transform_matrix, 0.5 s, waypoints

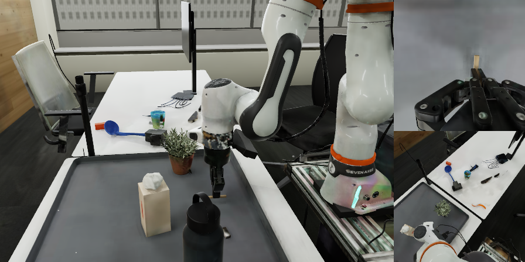R 400 -13 44, -1 0 -100, 3 100 0, 6. Camera 550 759 593, -11 -91 -40, -99 12 0
matrix: -1.000 0.026 -0.012 0.400 0.026 1.000 -0.001 -0.013 0.012 -0.001 -1.000 0.044; gripper: 0.006

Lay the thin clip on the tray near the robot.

matrix: -1.000 -0.002 -0.002 0.401 -0.002 1.000 -0.002 -0.019 0.002 -0.002 -1.000 0.044; gripper: 0.000
